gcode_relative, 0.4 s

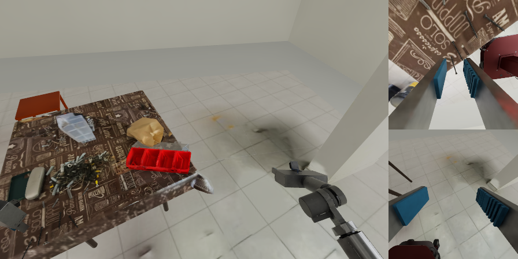R 519 -381 92, 73 -2 -68, -2 -100 0, 74. L 284 585 103, 0 -1 -100, -18 -98 1, 25. Base. Head 0 43. Camera 57 2 761, 73 0 -68, 1 -100 0

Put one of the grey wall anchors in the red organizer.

T2 G91 G1 X0.0 Y0.0 Z0.0 A0.0 B0.0 C0.0 S24.8
M100 (base) 16.7 -9.4 -0.5
